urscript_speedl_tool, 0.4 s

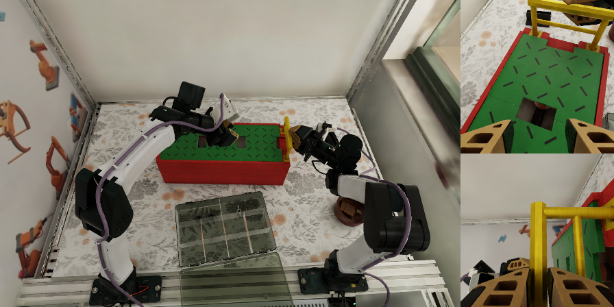R 202 671 518, -76 0 65, -2 100 -3, 13. L 14 650 503, 77 59 25, 31 -1 -95, 40. Camera 879, 1 84 54, 100 -1 0

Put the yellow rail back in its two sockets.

speedl(in_tool([0.001, -0.001, -0.001, -0.01, -0.01, 0.02]), a=5) # right
rq_move(179) # right
speedl(in_tool([0.000, 0.000, 0.000, 0.00, 0.00, 0.00]), a=5) # left
rq_move(145) # left
